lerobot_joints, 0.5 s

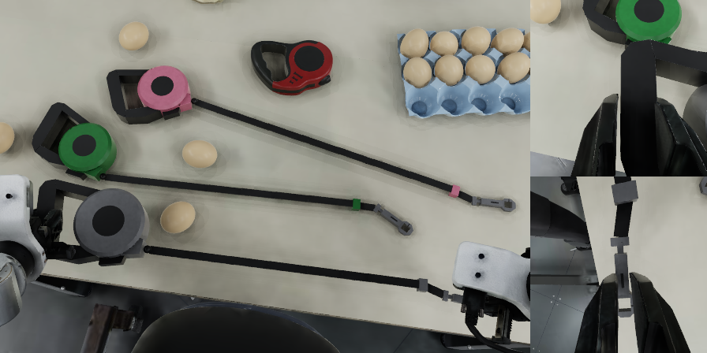R joints -11 -92 7 -19 23 27 76, 192 -244 74, -1 31 -95, 98 -18 -7, 9. L joints 10 52 46 -36 -103 73 47, 220 291 81, 68 15 -72, 18 -98 -4, 22. Camera 92 -5 685, 34 5 -94, 15 -99 0
{"right_j1.pos": -11.4, "right_j2.pos": -91.7, "right_j3.pos": 6.9, "right_j4.pos": -19.2, "right_j5.pos": 23.4, "right_j6.pos": 26.9, "right_j7.pos": 76.0, "right_grip.pos": 11, "left_j1.pos": 10.0, "left_j2.pos": 52.4, "left_j3.pos": 46.3, "left_j4.pos": -35.7, "left_j5.pos": -102.8, "left_j6.pos": 72.8, "left_j7.pos": 47.3, "left_grip.pos": 26}

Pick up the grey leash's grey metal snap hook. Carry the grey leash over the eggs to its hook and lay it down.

{"right_j1.pos": -28.3, "right_j2.pos": -87.4, "right_j3.pos": 19.0, "right_j4.pos": -27.8, "right_j5.pos": 22.7, "right_j6.pos": 41.5, "right_j7.pos": 75.5, "right_grip.pos": 0, "left_j1.pos": 7.9, "left_j2.pos": 60.9, "left_j3.pos": 27.0, "left_j4.pos": -45.9, "left_j5.pos": -112.4, "left_j6.pos": 52.1, "left_j7.pos": 59.1, "left_grip.pos": 0}
